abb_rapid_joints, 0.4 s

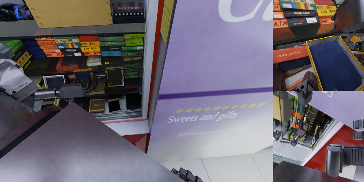R joints -128 101 -138 118 145 68 124, 231 -60 181, 25 96 14, 13 -18 98, 122, tips -60 -29 152, -102 -168 146, -77 -187 143, -6 -90 63. L joints -96 -10 -5 74 132 -74 89, 347 662 299, 68 73 -8, 72 -65 23, 93, tips -58 64 140, -88 181 129, -53 184 130, -11 105 33. Torso joints 235. Base. Head 34 49. Camera 49 36 879, 54 37 -75, 57 -82 0
T_ROB_R: MoveAbsJ [-127.8,101.2,-137.8,117.9,144.9,68.0,124.2], vmax, fine, tool0;
T_ROB_R: g_MoveTo 121.8;
T_ROB_R: Set_thumb [-60.0,-28.8,151.7];
T_ROB_R: Set_index [-101.6,-167.9,146.4];
T_ROB_R: Set_middle [-76.5,-187.3,143.0];
T_ROB_R: Set_ring [-5.7,-89.7,62.9];
T_ROB_L: MoveAbsJ [-95.6,-9.5,-5.4,73.7,132.2,-74.3,88.9], vmax, fine, tool0;
T_ROB_L: g_MoveTo 92.9;
T_ROB_L: Set_thumb [-57.8,63.9,140.3];
T_ROB_L: Set_index [-87.9,180.8,129.1];
T_ROB_L: Set_middle [-53.4,184.3,129.7];
T_ROB_L: Set_ring [-11.0,104.7,32.5];
Set_torso [234.8];
Set_base [0.0,0.0,0.0];
Set_head [34.4,48.8];

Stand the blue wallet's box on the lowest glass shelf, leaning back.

T_ROB_R: g_MoveTo 123.9;
T_ROB_R: Set_thumb [-59.6,-29.6,151.5];
T_ROB_R: Set_index [-101.2,-167.3,146.5];
T_ROB_R: Set_middle [-76.0,-186.5,143.2];
T_ROB_L: MoveAbsJ [-95.6,-10.4,-5.7,72.4,132.5,-74.4,88.2], vmax, fine, tool0;
T_ROB_L: g_MoveTo 84.5;
T_ROB_L: Set_thumb [-57.9,63.6,140.5];
T_ROB_L: Set_index [-87.4,180.0,129.3];
T_ROB_L: Set_ring [-11.1,104.8,32.2];
